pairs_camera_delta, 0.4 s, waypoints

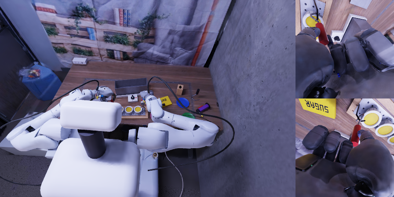R -39 24 1163, -7 53 85, -13 84 -53, 17, tips -46 -151 237, -44 -175 237, -19 -135 144, 4 -133 147, 21 -137 140. L -271 29 1158, -6 54 84, 41 -76 51, 15, tips -77 155 214, -79 181 216, -35 142 114, -14 141 109, 7 145 107. Camera 1100, 0 -60 -80

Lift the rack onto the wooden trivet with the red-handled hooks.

R: position x=-2 y=+19 z=-2 rotation rx=-0.7 ry=+0.3 rz=+0.5 grip=-9 thumb thumb_x=+0 thumb_y=+0 thumb_z=+0 index index_x=+0 index_y=-1 index_z=+0 | L: position x=+0 y=+18 z=-3 rotation rx=-0.8 ry=+0.2 rz=+0.5 grip=-6 thumb thumb_x=+0 thumb_y=+0 thumb_z=+0 index index_x=+0 index_y=+0 index_z=+0
